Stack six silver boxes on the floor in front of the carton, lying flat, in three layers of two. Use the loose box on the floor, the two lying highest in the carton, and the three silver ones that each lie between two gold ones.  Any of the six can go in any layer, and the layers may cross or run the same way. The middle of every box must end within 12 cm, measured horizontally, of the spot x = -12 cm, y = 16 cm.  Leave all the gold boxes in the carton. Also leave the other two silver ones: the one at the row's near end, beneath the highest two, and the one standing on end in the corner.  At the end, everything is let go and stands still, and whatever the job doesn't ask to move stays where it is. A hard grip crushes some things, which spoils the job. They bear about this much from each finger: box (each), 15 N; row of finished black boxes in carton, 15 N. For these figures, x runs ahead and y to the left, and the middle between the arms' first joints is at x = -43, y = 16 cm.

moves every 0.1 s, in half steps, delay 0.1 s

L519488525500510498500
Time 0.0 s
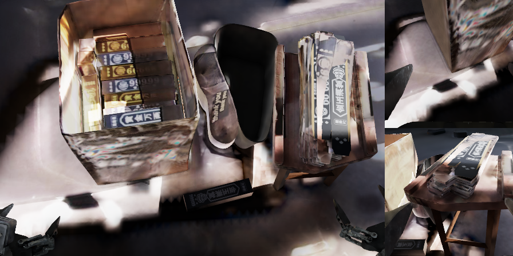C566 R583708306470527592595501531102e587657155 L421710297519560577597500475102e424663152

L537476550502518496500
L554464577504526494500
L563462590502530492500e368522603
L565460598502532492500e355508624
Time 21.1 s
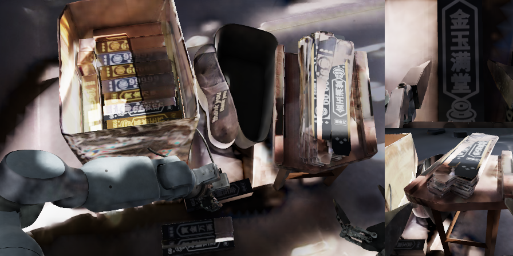C566 R583708306470527592595501531102e587657155 L520797325541591510525500403062e428666292

L500500500500500500494
L500500500500500500494
L500500500500500500494
L500500500500500500494
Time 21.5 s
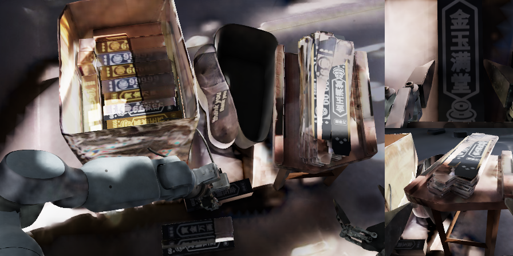C566 R583708306470527592595501531102e587657155 L520797325541591510525500403054e428666292

L500500500500500500494
L500500500500500500494
L500500500500500500494
L500500500500500500494
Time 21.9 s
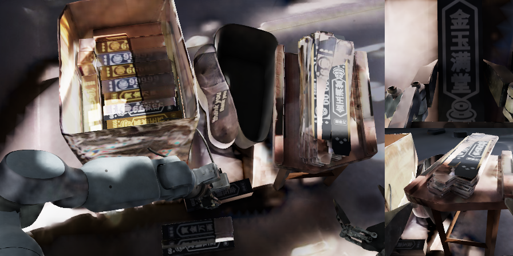C566 R583708306470527592595501531102e587657155 L520797325541591510525500403046e428666292

L500500500500500500494
L500500500500500500494
L500500500500500500494
L500500500500500500495
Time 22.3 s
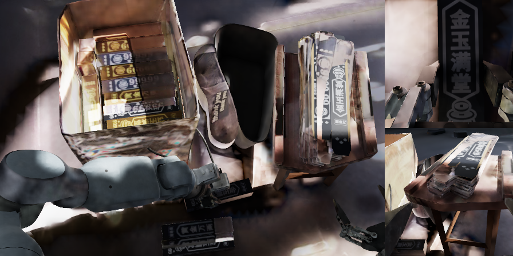C566 R583708306470527592595501531102e587657155 L520797325541591510525500403042e428666292

L500500500500500500495
L500500500500500500507
hold
L500468500
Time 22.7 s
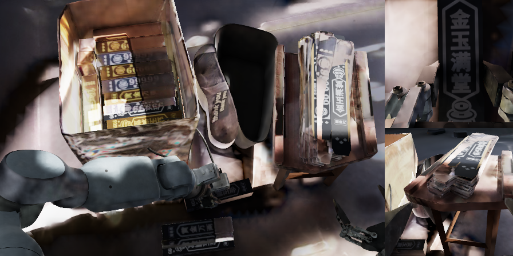C566 R583708306470527592595501531102e587657155 L520797325541591510525500403042e426664293

L500438500
L504404496
L505388486
L489412441500508498500
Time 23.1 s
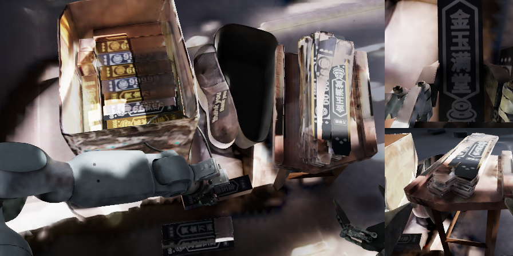C566 R583708306470527592595501531102e587657155 L518782323540591510526500403042e419658293

L475442404500512498500
L461476374498512498500
L459490371498512498500
L463504378498512498500
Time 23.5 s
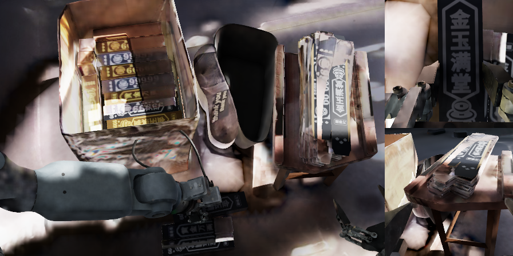C566 R583708306470527592595501531102e587657155 L510775304541591509519501402042e407653289

L468512388498512498500
L478534423498506500500
L489552453
L495550482
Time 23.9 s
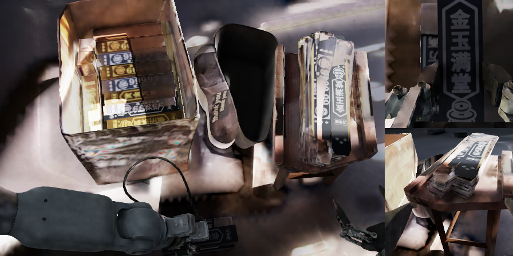C566 R583708306470527592595501531102e587657155 L505781288542591506514500401042e402655284

L496540494
L500520502
L500508498
L504500500
